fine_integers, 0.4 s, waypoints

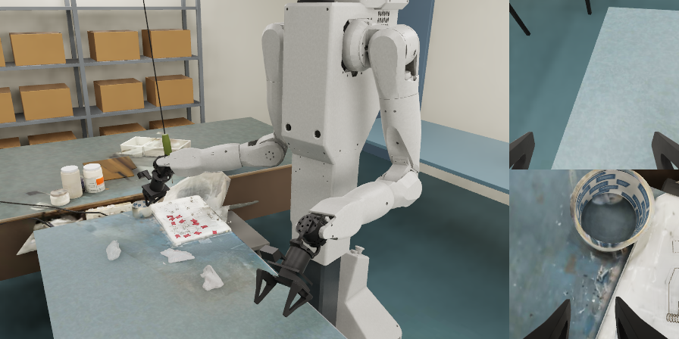R 307 -673 92, 8 -46 -88, -99 -10 -3, 34. L 592 292 228, 79 8 -61, -3 -99 -17, 90. Base. Head -55 55. Camera 1241 876 882, -67 -66 -34, -70 71 0
30700,-67309,9227,20656,-18733,5407,3432,59245,29185,22787,-26920,1500,-13205,8959,0,0,0,-9605,9674

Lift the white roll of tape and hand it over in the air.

32155,-71313,9011,21391,-16806,6820,3594,59245,29182,22787,-26921,1500,-13205,8950,-16,-10,-1,-9597,9677
